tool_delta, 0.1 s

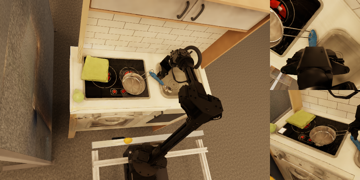R 341 648 377, 1 100 3, 66 -3 75, 43. Camera 700, 30 87 39, 95 -32 0

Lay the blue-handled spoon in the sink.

R497495528502499500499
